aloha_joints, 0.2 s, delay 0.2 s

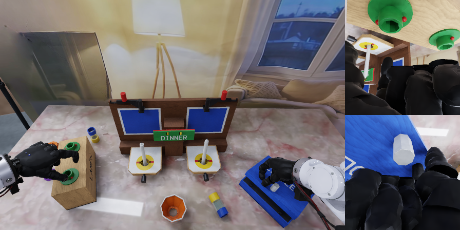R joints -97 -30 80 -102 -18 13 33, 404 -311 105, -11 72 -68, -77 37 52, 6, tips -7 -141 174, -8 -161 176, -18 -134 104, -4 -136 98, 14 -135 95. L joints 125 -31 -112 -105 38 -33 -5, 377 328 186, -10 -70 -71, 99 -14 0, 43, tips 0 127 198, 4 181 186, 1 131 108, 14 131 99, 30 132 94. Camera 84 -9 723, 71 2 -70, 3 -100 0
[2.184, -0.545, -1.957, -1.840, 0.657, -0.576, -0.087, 0.46, 0.000, 0.127, 0.198, 0.004, 0.181, 0.186, 0.001, 0.131, 0.108, 0.014, 0.131, 0.099, 0.030, 0.132, 0.094, -1.697, -0.519, 1.404, -1.786, -0.322, 0.222, 0.573, 0.07, -0.007, -0.141, 0.174, -0.008, -0.161, 0.176, -0.018, -0.134, 0.104, -0.004, -0.136, 0.098, 0.014, -0.135, 0.095]

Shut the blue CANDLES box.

[2.184, -0.545, -1.957, -1.840, 0.657, -0.576, -0.087, 0.49, 0.001, 0.127, 0.198, 0.004, 0.181, 0.186, 0.001, 0.131, 0.108, 0.014, 0.131, 0.099, 0.030, 0.132, 0.094, -1.695, -0.553, 1.368, -1.761, -0.353, 0.215, 0.543, 0.06, -0.007, -0.141, 0.174, -0.008, -0.161, 0.176, -0.018, -0.134, 0.104, -0.004, -0.136, 0.098, 0.014, -0.135, 0.095]
